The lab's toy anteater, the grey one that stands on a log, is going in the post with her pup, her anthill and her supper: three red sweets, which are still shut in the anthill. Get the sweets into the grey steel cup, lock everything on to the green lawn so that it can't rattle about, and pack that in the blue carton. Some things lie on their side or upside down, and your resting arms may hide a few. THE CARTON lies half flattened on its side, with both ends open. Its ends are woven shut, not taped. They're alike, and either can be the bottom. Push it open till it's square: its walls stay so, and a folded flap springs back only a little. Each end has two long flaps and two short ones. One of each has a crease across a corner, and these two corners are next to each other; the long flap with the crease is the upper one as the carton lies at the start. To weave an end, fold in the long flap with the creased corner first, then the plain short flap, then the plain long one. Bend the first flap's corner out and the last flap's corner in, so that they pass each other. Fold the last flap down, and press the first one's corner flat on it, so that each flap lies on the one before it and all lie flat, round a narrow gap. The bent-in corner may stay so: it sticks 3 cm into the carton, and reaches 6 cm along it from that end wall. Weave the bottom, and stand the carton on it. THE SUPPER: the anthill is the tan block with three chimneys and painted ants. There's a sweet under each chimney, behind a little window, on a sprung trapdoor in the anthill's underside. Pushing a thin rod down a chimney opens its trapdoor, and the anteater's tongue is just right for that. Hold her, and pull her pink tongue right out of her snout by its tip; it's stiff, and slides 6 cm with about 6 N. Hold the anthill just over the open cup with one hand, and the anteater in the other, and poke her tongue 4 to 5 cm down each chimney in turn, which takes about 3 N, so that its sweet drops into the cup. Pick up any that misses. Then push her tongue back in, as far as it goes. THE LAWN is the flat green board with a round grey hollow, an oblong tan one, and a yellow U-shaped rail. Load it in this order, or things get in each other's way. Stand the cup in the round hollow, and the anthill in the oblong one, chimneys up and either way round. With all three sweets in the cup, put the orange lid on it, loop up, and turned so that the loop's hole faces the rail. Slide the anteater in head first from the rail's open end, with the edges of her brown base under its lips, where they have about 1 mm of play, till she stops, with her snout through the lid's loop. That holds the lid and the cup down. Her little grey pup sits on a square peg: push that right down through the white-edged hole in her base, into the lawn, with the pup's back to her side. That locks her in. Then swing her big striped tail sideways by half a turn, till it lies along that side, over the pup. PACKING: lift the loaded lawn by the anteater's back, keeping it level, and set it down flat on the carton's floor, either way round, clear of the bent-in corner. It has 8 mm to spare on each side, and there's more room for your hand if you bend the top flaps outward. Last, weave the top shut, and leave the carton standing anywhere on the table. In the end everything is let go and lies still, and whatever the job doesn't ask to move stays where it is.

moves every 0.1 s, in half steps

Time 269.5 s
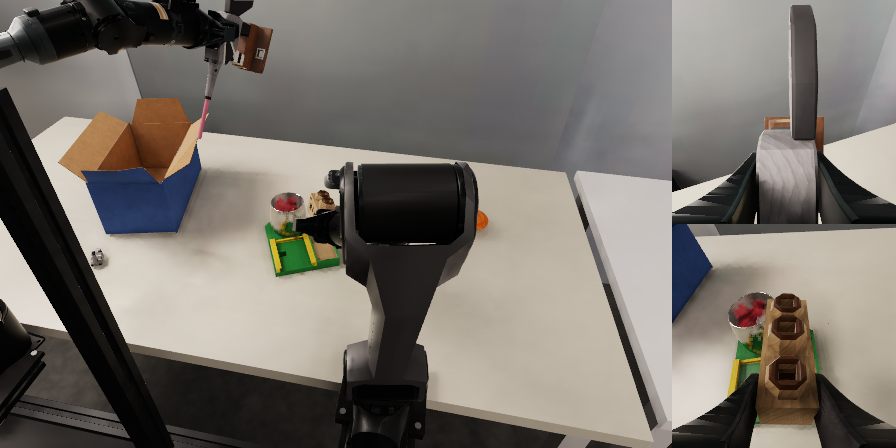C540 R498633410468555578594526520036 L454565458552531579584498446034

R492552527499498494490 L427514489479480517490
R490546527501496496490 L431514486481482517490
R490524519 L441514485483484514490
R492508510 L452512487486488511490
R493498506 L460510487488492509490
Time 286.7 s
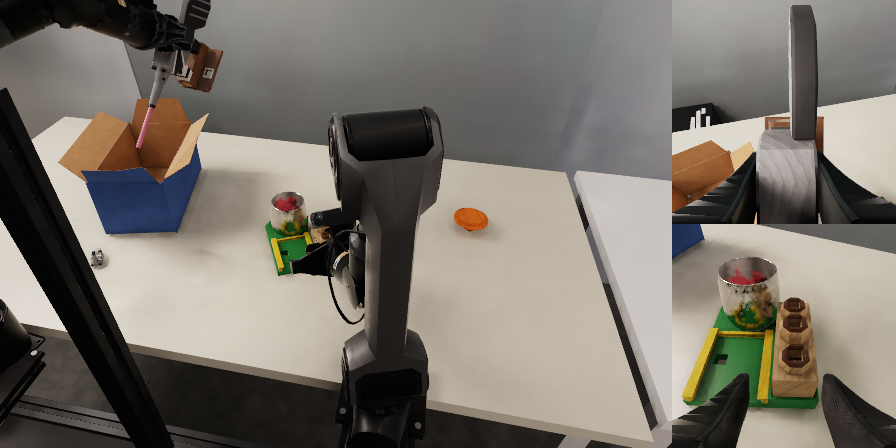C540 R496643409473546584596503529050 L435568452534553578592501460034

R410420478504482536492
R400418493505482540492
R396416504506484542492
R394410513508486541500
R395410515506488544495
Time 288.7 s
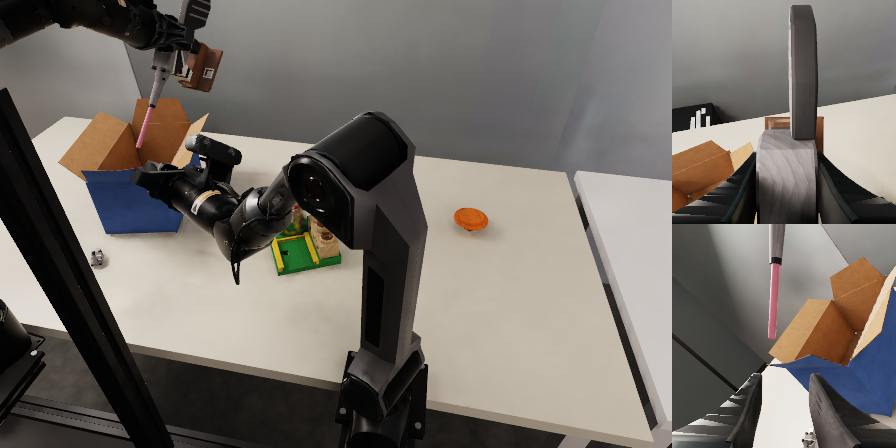C540 R431603408430504571556566550032 L435568452534553578592501460034

R476482510501498506500
R478484509
R480486509499498504500
R480486509
R483490508499498504500
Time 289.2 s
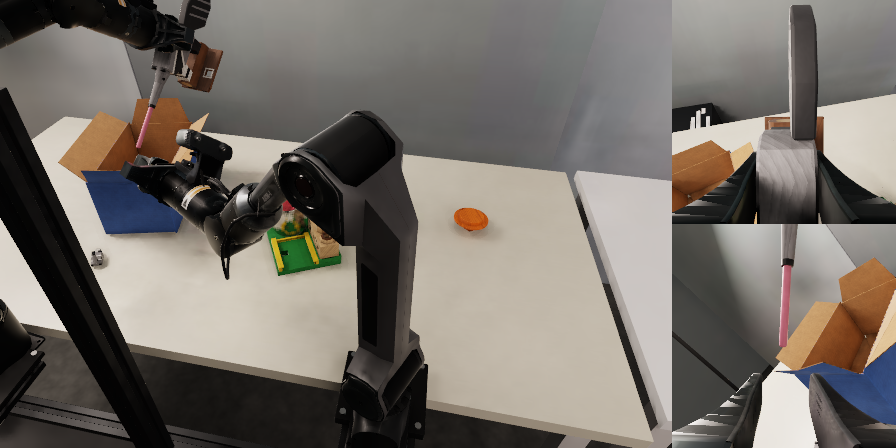C540 R426601410429502571553567551032 L435568452534553578592501460034

R487492507
R491494504
R492490502
R494490501
R494490501
R494490501
R494490501
R494490501
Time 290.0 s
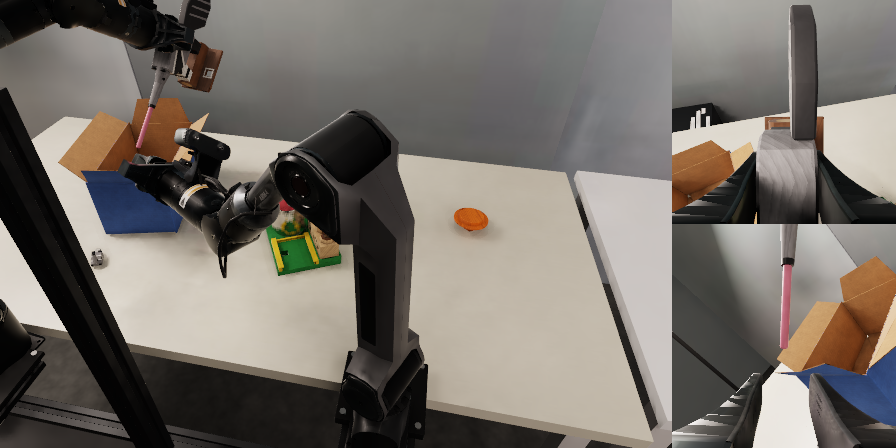C540 R426601411429502571553568551032 L435568452534553578592501460034

R496494501
hold
hold
hold
R491496513498498500500
R483492525
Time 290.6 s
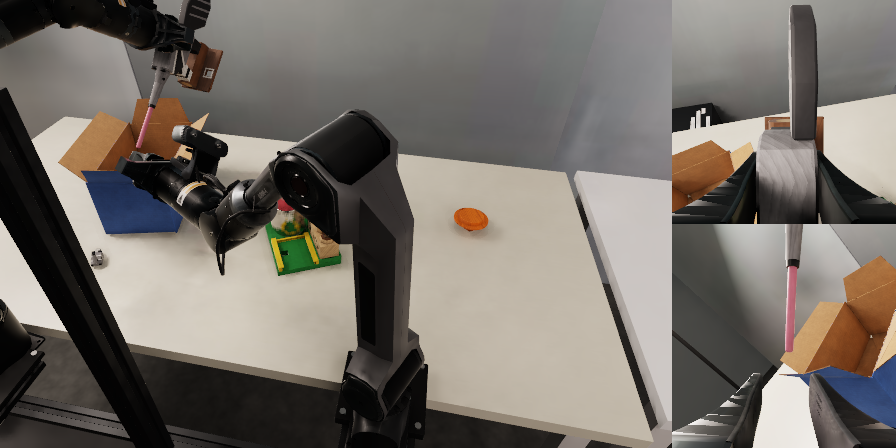C540 R424600411429501570552569551032 L435568452534553578592501460034

R485492530496500501500
R488498528
R490500525
R491502523
R493502520498502500500
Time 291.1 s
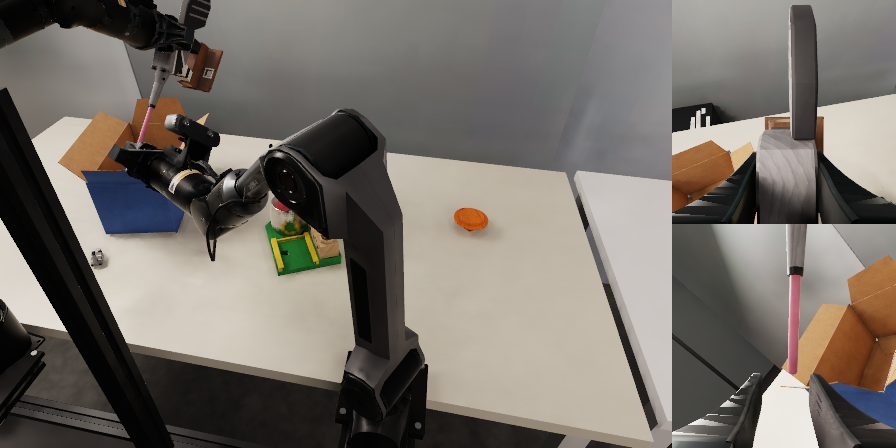C540 R421599416428502570551570550032 L435568452534553578592501460034

R494502518
R494502518
R494502518
R497502513
R500502508
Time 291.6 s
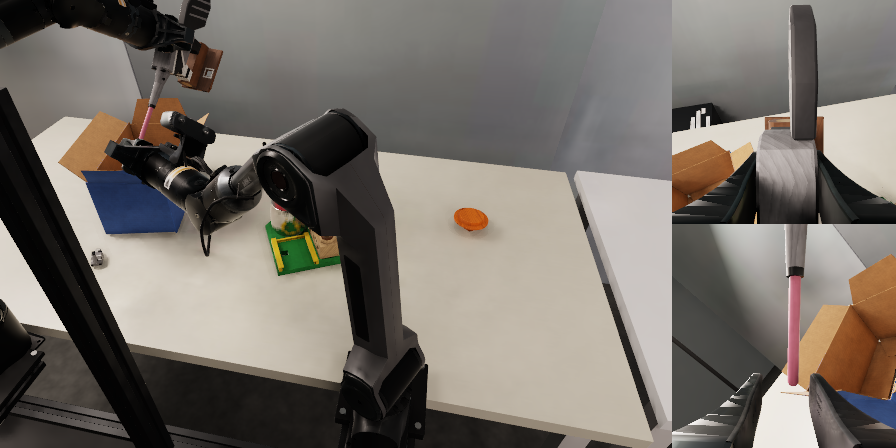C540 R419599418428502570551570550032 L435568452534553578592501460034

R504502507
R503502505
R503502505
R503502505
R505502505
R503502505
R503502505
R503502505
R505502505
R505502503
R503502503
R503502503
R503502503
R503502503
R503502503
R503502503
R503500503
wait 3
R502500501
R504500501
R502500501
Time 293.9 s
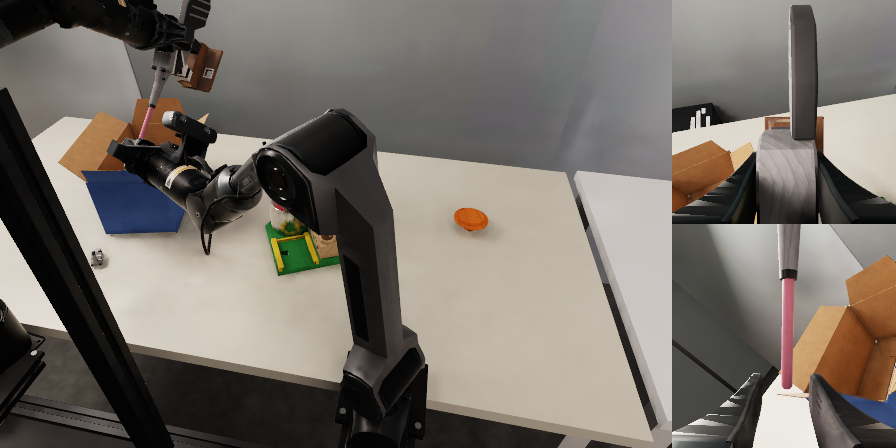C540 R419599419429503570552570549032 L435568452534553578592501460034

hold
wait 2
R500500500500498500494
R500500500500500500494
R500500500500500500488
R500500498500500500488
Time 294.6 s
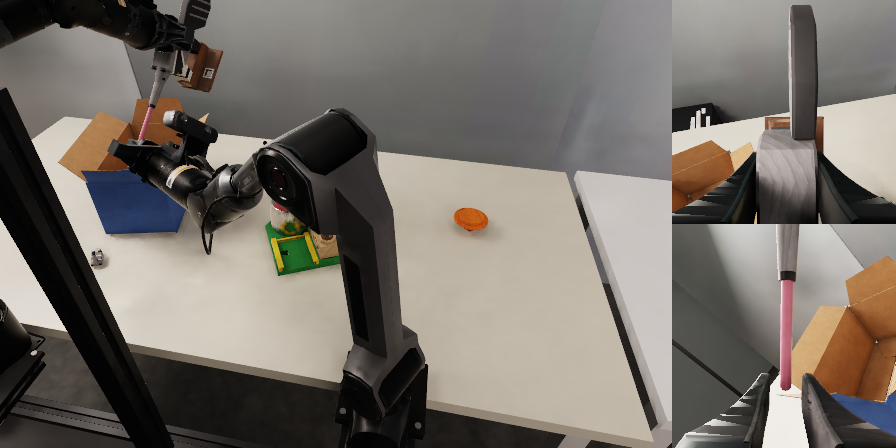C540 R419599419429503570551570549019 L435568452534553578592501460034

R500500498500500500488
R500500498500500500491
R500500498500500500493
R500500500500500500495
R502500500500500500495
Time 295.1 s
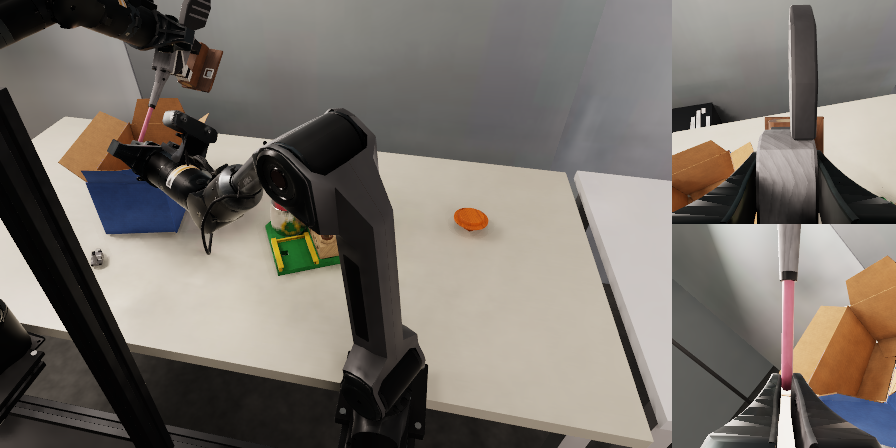C540 R419599419429503570551570550007 L435568452534553578592501460034

R502500500500500500495
R502500500500500500504
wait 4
R504492507 L496508493
R508486515 L492514485
R511478522 L489522480
R515468527 L490528474
R519458535499504506500 L491532469
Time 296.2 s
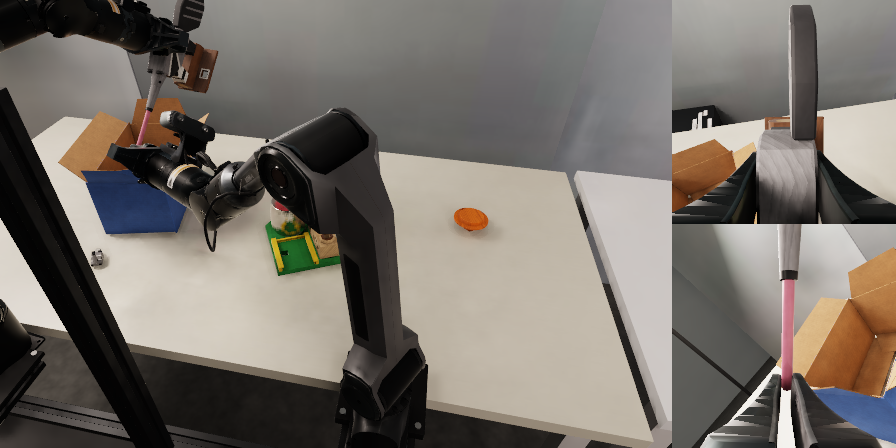C540 R418601419426507567553567552007 L433569451534549580592500461034

R524446541500506510500 L492540467495502505490
R530438546501508512500 L493546463491502506490
R532436550501510512500 L493548463491502506490
R532438550501510512500 L491548461491502504490
R534440549503510512500 L491548461491502504490
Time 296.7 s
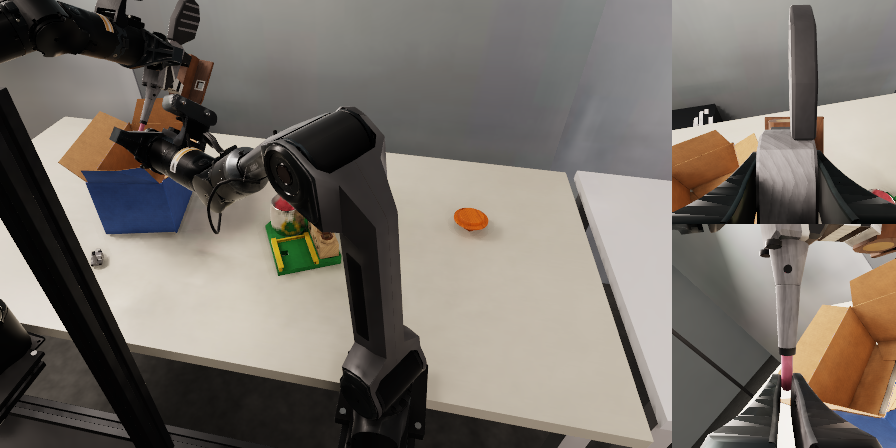C540 R419596423426507566553567552007 L431573447534549580592501460034

R533450542503510512500 L495540468491500504490
R529458534502510510500 L496530476491500504490
R531456536501512512500 L499530478489500505490
R531458536501512512500 L499532480489500505490
R531458536501512512500 L499532480489500505490
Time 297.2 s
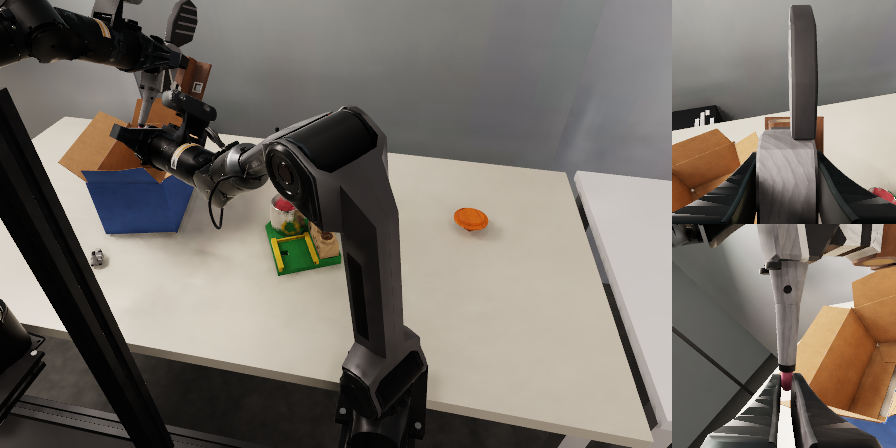C540 R419596423425508566553567553007 L431573446534548581592502460034

R531458536501512514500 L499532480489500505490
R531458536501512514500 L499534480489500505490
R531458536501512514500 L499534480489500505490
R529468526501512514500 L504524489489500505490
R525478517501512514500 L508514498487500505490
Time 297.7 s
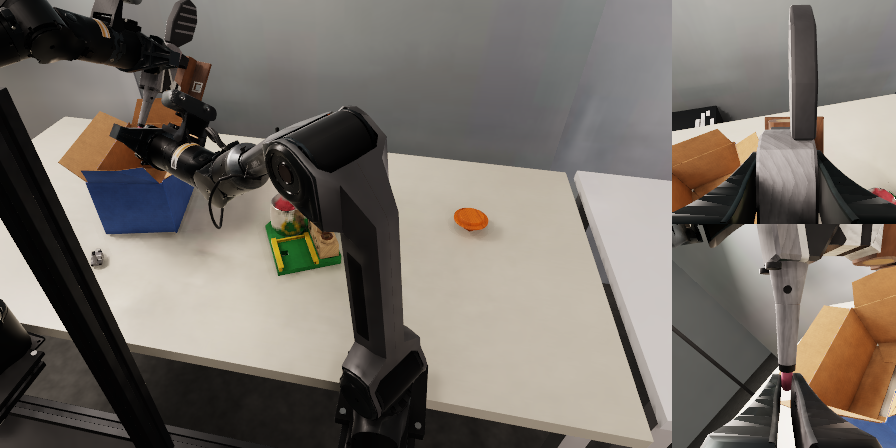C540 R419596424425507566553567552007 L431573446534548581592502460034

R521486509501512514500 L512506507487500505490
R514496499501512512500 L511498514488498503490
R510498498500508508522 L502498510490496500490
R506498499501506504522 L499496502493496496490
R501496498500502502512 L496496501
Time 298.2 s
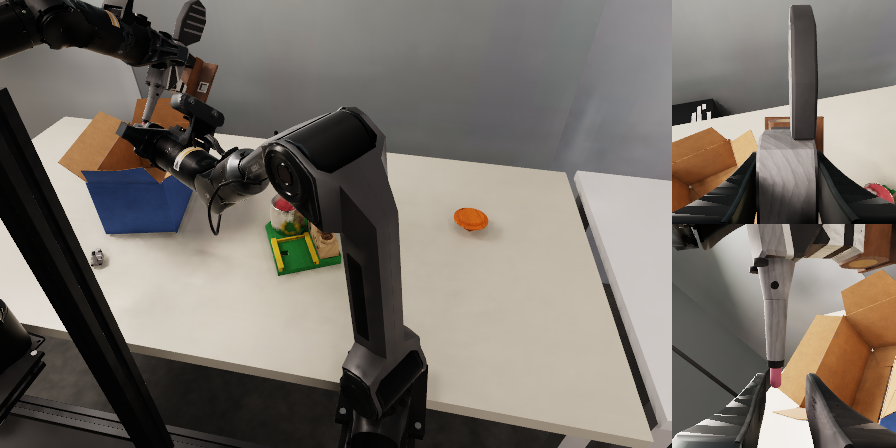C540 R422596425429504570552570548027 L433573447534553578591502459034

R499492494
R497492495
R497494495
R497492495
R499492494
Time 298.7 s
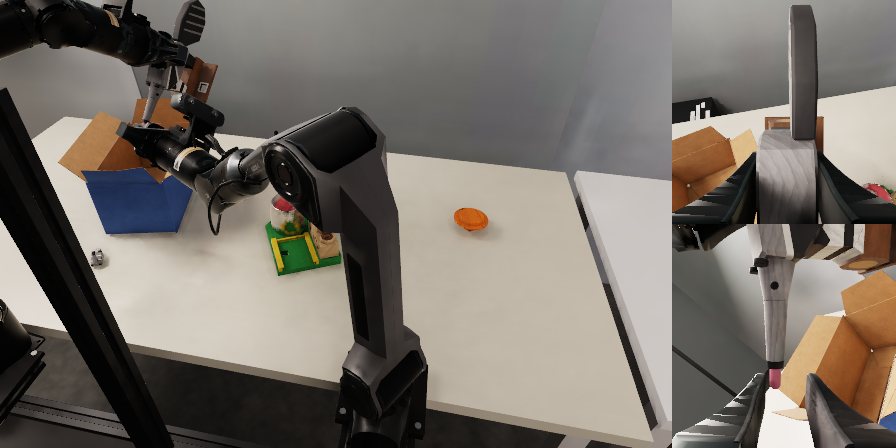C540 R422596425429504570552570548027 L433573447534553578592501460034

R508492484
R518492473
R522490470
R518488473
R515486476
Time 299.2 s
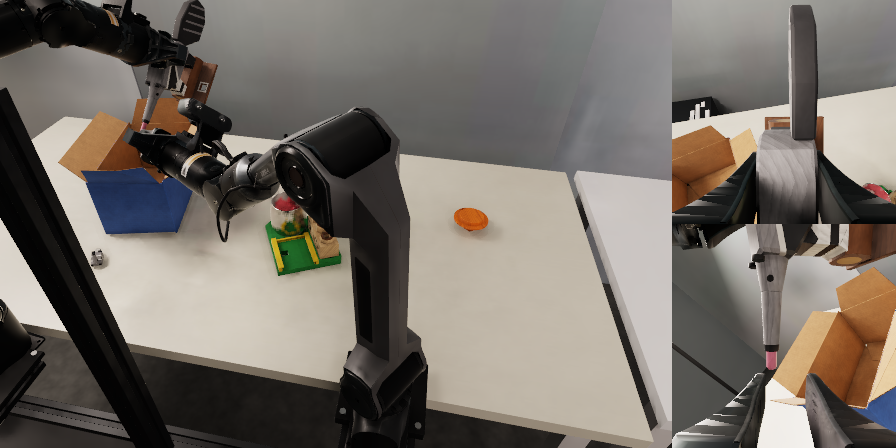C540 R425597421429505570553570548028 L433573447534553578592500460034

R513486478505500505500
R512486481505500505500
R510486481
R510486481
R506484484
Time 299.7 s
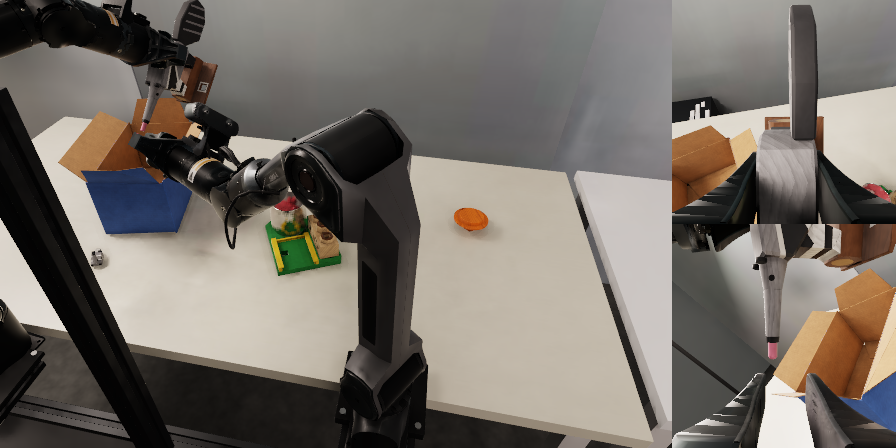C540 R428596418429504570552570548028 L433573447534553578592500460034

R501486487
R500486492
R498488492
R498488492
R499486494
R499486494
R499486494
R499486494
R499486494
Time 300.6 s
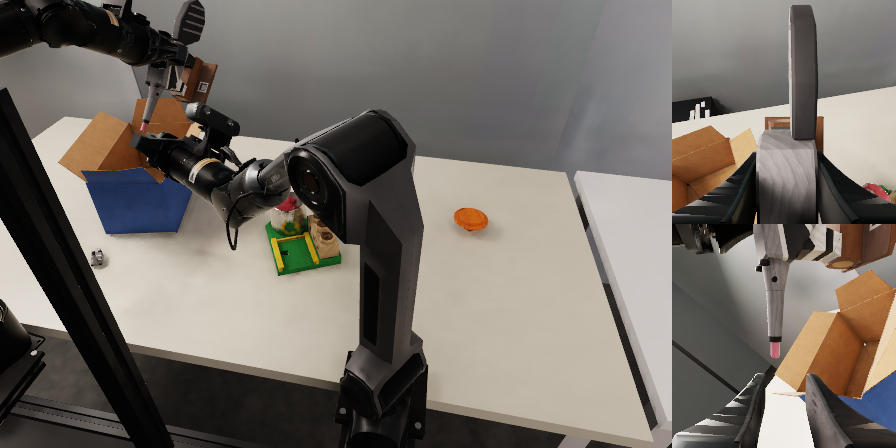C540 R429596417429504570552570549028 L433573447534553578592500460034

R497490495
R497494497
hold
hold
hold
R528510504495508495508
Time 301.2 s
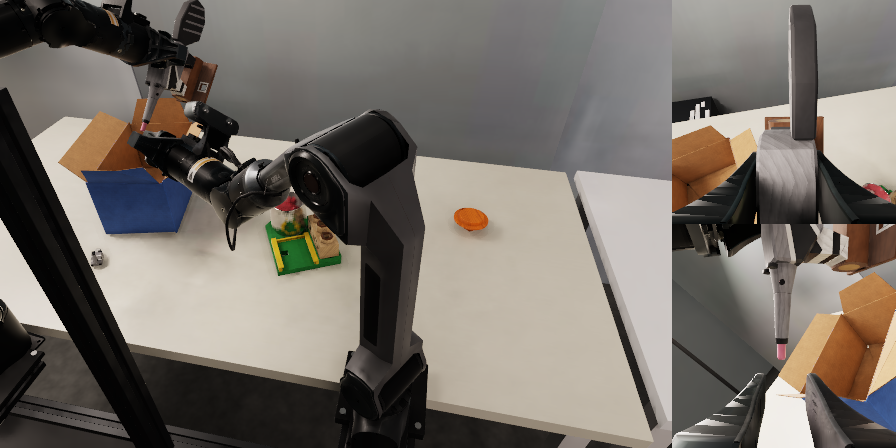C540 R429595417429502571552570549030 L433573447534553578592500460034

R557522507491516490508
R577534512487524487500
R586544516484528483509
R588546516482528484508
R588546516484528483500
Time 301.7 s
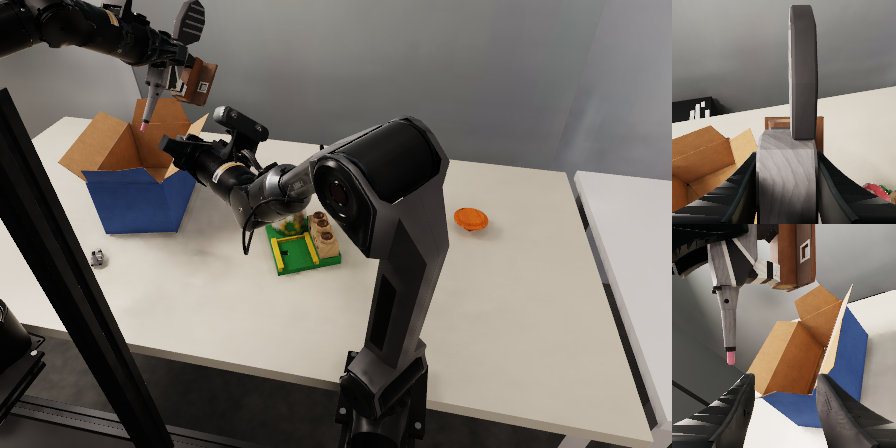C540 R444599418442512581564569535043 L433573447534553578592500460034

R590546516484528483508
R588546514483526481508
R588544514482526484500
R587544512482526484509
R587546512482526484508
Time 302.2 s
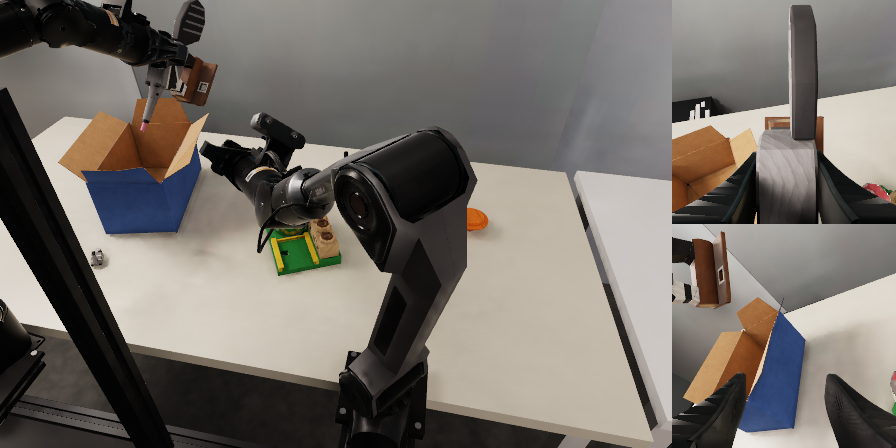C540 R462606421460525588576564516056 L433573447534553578592500460034

R587546510482526484500
R587546510482526484508 L511514485499510506490
R586544508482526484508 L522528470496518511490
R586544508482526486500 L530540460495524514490
R586544508482524486509 L536542452493528512490
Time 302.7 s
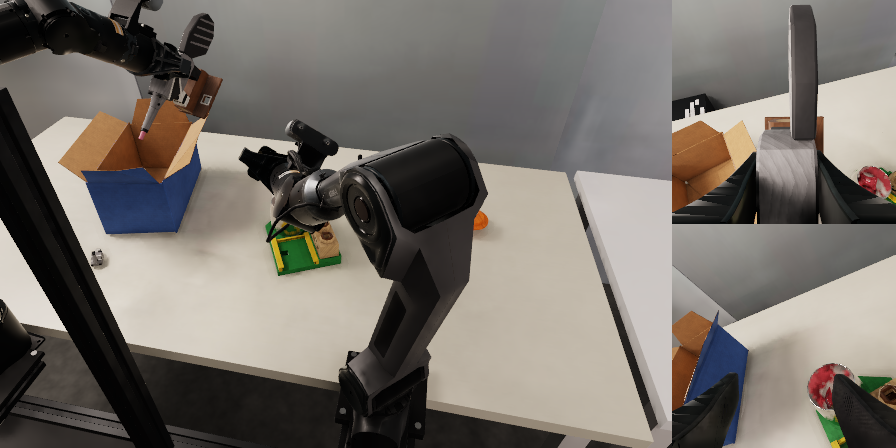C540 R480613424481537591583556494068 L436578444536557573588506452034

R584544509482524486509 L537538448495528512490
R584544507482524486500 L537536448496528511490
R584546507482524486508 L537534448496528511490
R584550507480524486508 L535536450496530509490
R582552507480524486500 L535534450496530509490
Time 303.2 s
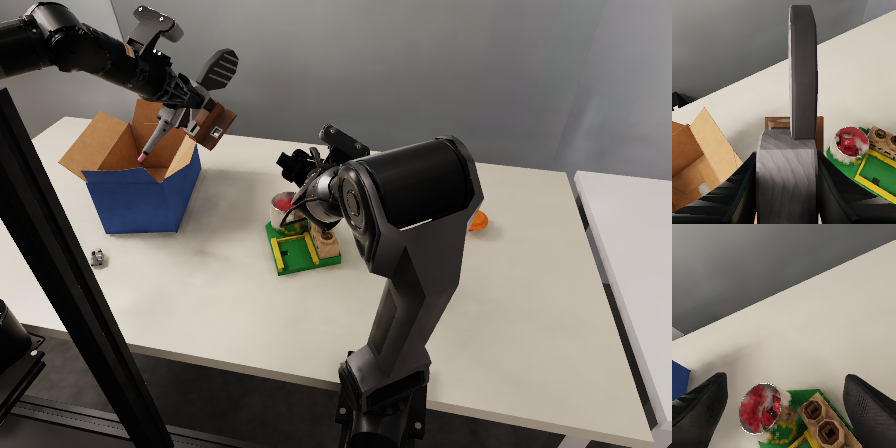C540 R498619426502545589585546474081 L442587435543565563576512436034

R582552507480526486507 L537534450496528509490
R582550507480526486507 L537534450496528509490
R585546511482526486500 L537536450495528512490
R586540514484526485507 L537542450495528512490
R586536514486526485507 L537546450493528512490
